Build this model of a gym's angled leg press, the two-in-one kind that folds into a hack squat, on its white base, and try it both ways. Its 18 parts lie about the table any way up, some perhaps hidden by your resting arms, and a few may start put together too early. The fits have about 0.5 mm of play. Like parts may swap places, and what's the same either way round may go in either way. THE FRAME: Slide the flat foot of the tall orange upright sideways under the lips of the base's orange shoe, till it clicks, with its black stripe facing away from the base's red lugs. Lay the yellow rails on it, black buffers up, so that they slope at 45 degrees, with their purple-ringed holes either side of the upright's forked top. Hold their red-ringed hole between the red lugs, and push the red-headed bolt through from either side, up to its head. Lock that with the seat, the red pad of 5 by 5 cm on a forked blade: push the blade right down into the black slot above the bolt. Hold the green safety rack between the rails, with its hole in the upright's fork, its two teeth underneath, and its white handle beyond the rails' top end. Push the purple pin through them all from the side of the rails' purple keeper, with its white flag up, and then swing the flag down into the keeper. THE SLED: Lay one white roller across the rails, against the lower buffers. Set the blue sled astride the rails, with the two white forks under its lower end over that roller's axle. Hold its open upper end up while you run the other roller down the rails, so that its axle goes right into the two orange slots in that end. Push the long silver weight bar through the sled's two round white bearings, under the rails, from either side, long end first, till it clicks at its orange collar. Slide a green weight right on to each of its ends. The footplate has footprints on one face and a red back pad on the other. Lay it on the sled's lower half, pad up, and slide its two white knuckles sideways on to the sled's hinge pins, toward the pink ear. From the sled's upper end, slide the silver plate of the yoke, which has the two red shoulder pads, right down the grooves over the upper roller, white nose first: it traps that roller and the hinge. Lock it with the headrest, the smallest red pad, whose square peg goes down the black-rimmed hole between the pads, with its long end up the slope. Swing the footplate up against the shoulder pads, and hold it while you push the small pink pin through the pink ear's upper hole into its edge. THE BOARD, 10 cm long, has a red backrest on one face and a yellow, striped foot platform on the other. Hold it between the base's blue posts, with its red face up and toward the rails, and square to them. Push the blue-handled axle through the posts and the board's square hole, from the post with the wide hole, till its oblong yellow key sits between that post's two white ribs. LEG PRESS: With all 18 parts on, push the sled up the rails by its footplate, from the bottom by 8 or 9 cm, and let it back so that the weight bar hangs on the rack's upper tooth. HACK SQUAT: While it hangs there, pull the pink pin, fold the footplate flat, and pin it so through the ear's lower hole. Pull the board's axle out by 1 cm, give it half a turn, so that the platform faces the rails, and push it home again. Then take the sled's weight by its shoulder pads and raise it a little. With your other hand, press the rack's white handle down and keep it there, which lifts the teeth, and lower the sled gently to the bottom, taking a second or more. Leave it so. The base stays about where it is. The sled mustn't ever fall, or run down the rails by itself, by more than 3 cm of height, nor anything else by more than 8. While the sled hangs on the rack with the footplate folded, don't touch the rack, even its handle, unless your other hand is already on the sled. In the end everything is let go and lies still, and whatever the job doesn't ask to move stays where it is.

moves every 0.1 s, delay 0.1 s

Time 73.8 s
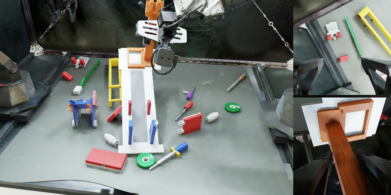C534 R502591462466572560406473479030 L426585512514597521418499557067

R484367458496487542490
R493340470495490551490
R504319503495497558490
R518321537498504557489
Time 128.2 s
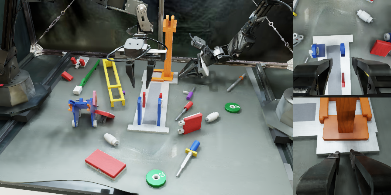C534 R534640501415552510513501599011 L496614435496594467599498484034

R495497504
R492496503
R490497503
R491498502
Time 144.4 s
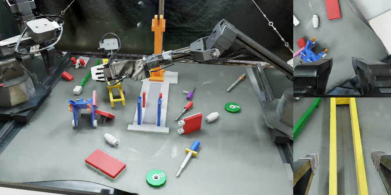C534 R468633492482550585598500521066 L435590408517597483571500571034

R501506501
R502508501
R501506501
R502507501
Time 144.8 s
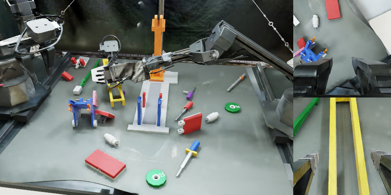C534 R468635492482550585598500521066 L435590408517597483571500571034

R501507501
R502507502
R502506502
R502506502
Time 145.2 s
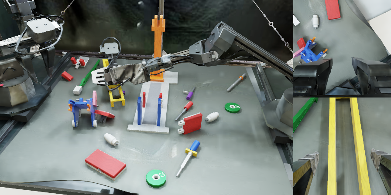C534 R468637492482550585598500521066 L435590408517597483571500571034

R502507502
R502507502
R502506502
R502503502
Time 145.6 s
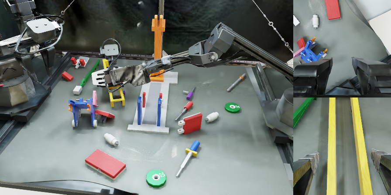C534 R468638492482550585598500521066 L435590408517597483571500571034

R502502502
R502501502
R502501502
R501500502
R501500502
R502501502
R502501502
R502501502
R501500502
R501500502
R502501502
R502501502
R501501502
R501501502
R501501502
R501500502
R501500502
R501500502
R501500502
R501500502
hold
R501500501500501500460
R501500501500501500460
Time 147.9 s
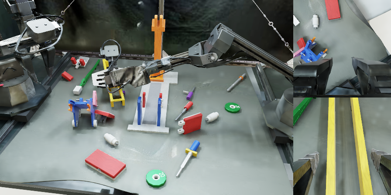C534 R468639492482550585598500521059 L435590408517597483571500571034

R500499501500500500460
R500499500500500500460
R500499501500500501460
R500499501500500501460
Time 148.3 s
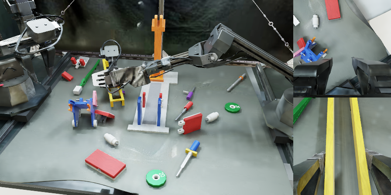C534 R468639492482550585598500521048 L435590408517597483571500571034

hold
hold
hold
hold
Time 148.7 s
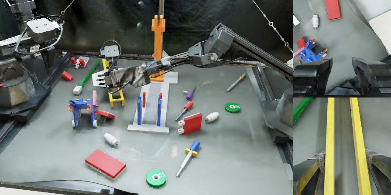C534 R468639492482549585598500521048 L435590408517597483571500571034

hold
hold
R500491500 L506491502504507496529
R500482500 L514483504509515492529
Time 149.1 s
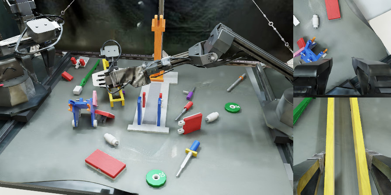C534 R468639492482549585598500521048 L435590409518597484571499570040

R500467498499501502490 L527485504517526487516
R499454496498501503490 L537491504523533485500
R501434489495502507490 L543496502528538484500
R502424482492502509490 L547498500531541484500
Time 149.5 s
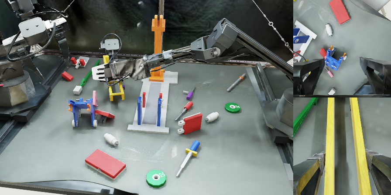C534 R469631491483552584598502519048 L445586410529596497589475539062

R505418471489502511490 L547500495533542486500
R507418464487501512490 L546500491534542487500
R509423455484500514490 L544499487536541488500
R511428450481500515490 L543498484536541489500
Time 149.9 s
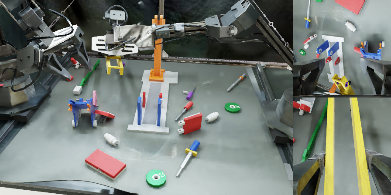C534 R471606482479562576598517514048 L461587408547587516587457474062

R513436443477501518490 L542499481537540491500
R515441439474502521490 L542500479538539492500
R516449433470504523490 L539502479535535493500
R517454429467505524490 L537505480532531494500
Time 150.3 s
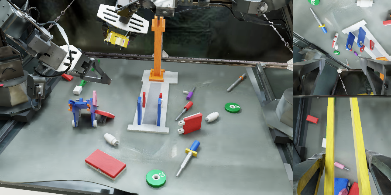C534 R477585463466575557591541501048 L475589401565572524555477420062

R518461428465508523490 L532507486523522495500
R520465428463509522490 L528509492516515496500
R520474427461509519490 L518505499508507498500
R520481427460509517490 L510499503503502499500
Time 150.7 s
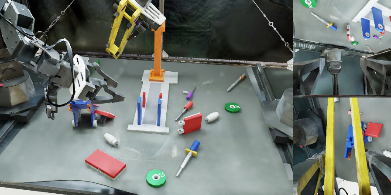C534 R484572439448581528574558466048 L485593395575562524530500405062

R518494428459509513490 L505496503
R517505428458508511490 L503496503
R515520435458510509490 L502495503
R514531442459512508490 L502496503
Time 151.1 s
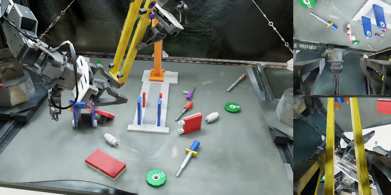C534 R491570415436577495556542429048 L486593395575562524529502404062

R513543458464514506490 L502496503
R513551471468516505490 L502495503
R512549486476516503490 L502495503
R511544495483514501490 L502496504
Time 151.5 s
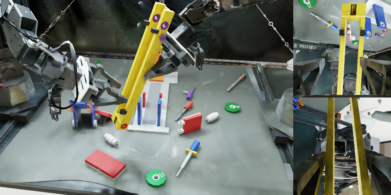C534 R497584401428565477538511408048 L486593395575561524529502404062

R505526498491508501490 L502496504
R501513498496503500490 L501496503
R498504497 L501497502
R498503497 L501497502
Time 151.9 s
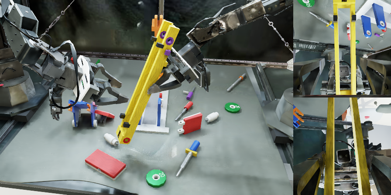C534 R499592401425562478529500404048 L487593395575561524529502404062

R498503497 L501497502
R497504497 L501497502
R497503497 L500497501
R497503497 L500497501
R497503497 L500497501
R497503497 L500497501
R497503498 L500497501
R497504497 L500497501
R498503498 L500498501
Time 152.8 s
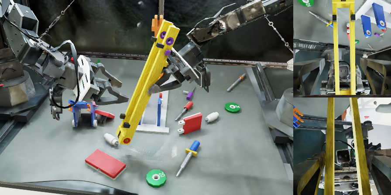C534 R499592401425562477529500404048 L487593396575561524529502404062

R498503498
R498503498
R498502498
R498502498
R498502498
R498502498
R498503498
R498501498
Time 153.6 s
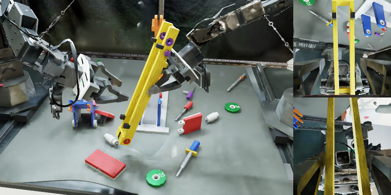C534 R499593401425562477529500404048 L487592396576561524529501404062

R498500499
R498499499
R498499499
R498499500
R498499500 L504503501
R498499500 L509507502
R498499500 L513510504500500499500
R498499500 L515514504
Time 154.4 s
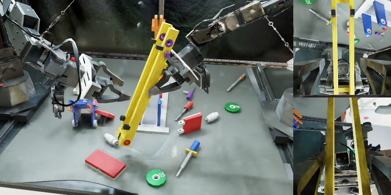C534 R499593400425562477529500404048 L489592396576560523529500404062

R498499500 L514516503
R498499500 L513518503
R498498500 L508514502
R498497500 L507512502
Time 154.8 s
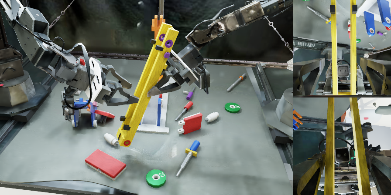C534 R499594400425562477529500404048 L493595398577560523529500404062

R499498500 L507512501
R499498500 L506511502
R499498500 L506511501
R499498500 L506511500
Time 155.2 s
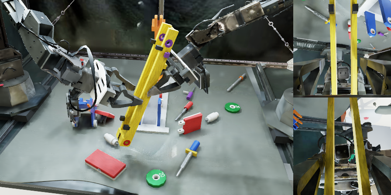C534 R499593400425562477529500404048 L495597398577560523529500404062

R499498500 L506511501
L507510501
L507510501
L505508500
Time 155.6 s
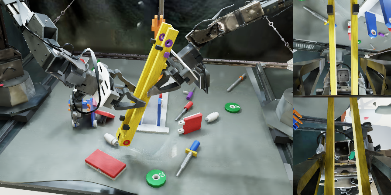C534 R499593400425562477529500404048 L497599399576560524529501404062

L503505499
L502504498
L502504498
L501505499
L501505499
L501505499
L501505499
L501505499
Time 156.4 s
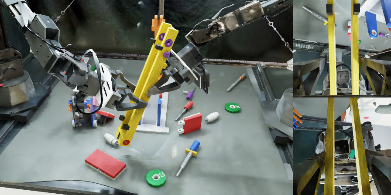C534 R499593400425562477529500404048 L498600399576560524529501404062

L501504499
L501501499
hold
hold
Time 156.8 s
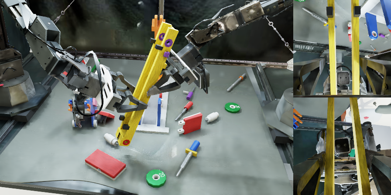C534 R499593400425562477529500404048 L498601399576560524529501404062

hold
L500501500499500500460
L501500500499500499460
L500500499500500499460
L500500499500500500460
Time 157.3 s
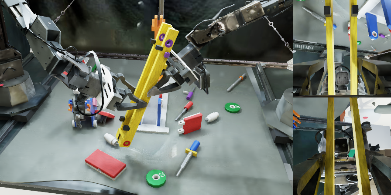C534 R499593400425562476530499404048 L498601399576560524529500404048

R499499502 L499500499500500500460
R499499502 L499500499500500500460
hold
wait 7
R500500501500501500515
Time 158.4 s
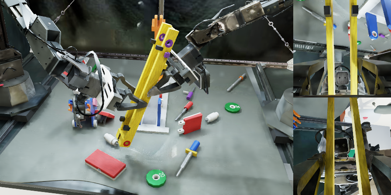C534 R499593400425562477530500405048 L498601399576560524530501404048

R500500501500501500515
R500500501500501500513
hold
R502502497
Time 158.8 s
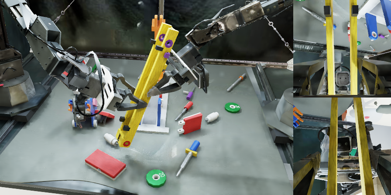C534 R498593401424562478529501404062 L498601399576560524530500405048

R502502497
R502502497
R502502497
R502502497
R502502497
R502502497
R502502497
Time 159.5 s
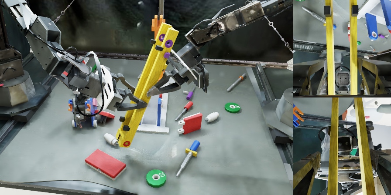C534 R498593401424562478529501404062 L498601399576560524530500405048

R502501497
R501501497
R501501498
R501501498
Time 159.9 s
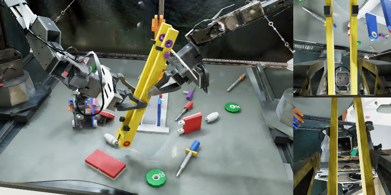C534 R499593401425562478528500404062 L498601399576560524530500405048

R501501498
R501501498
R501501498
R501501498
R501501498
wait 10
R505497502
R510493502
R516489506
R520487507
R523486509
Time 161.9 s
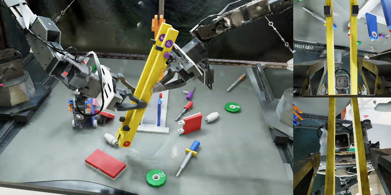C534 R502589400425561477529500404062 L498601399576560524530500405048

R524485510
R516492510
R507499508
R502504506
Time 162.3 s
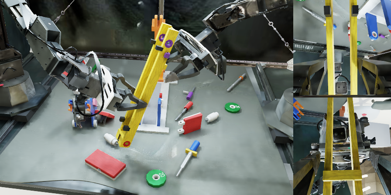C534 R509583402424561476530500405062 L498601399576560524530500405048

R501505506
R501505506
R500505506
R500504505
R500504505
R500504505
R500504505
R500504505
R500504504
R500502502
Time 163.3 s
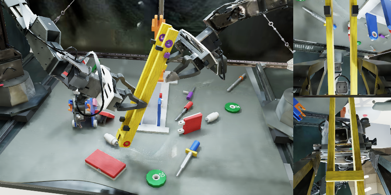C534 R509584403425562477529500404062 L498601399576560524530500405048

R500502501
R500502501
R500502501
R500502501
R500502501
R500502500
R500502500
R500502500
R500502500
R500502500
hold
L494492508492491500490
L487484518483482500490
L481479530472470500490
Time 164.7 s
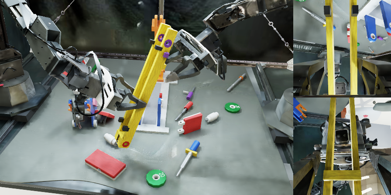C534 R509584403425562477529500404062 L497601400574562525535496406048

L478479540465462500490
R506504514506497496473 L476484545462455501490
R512507527510495492473 L473489546461452502490
R515520545515491488485 L470492540461451502490
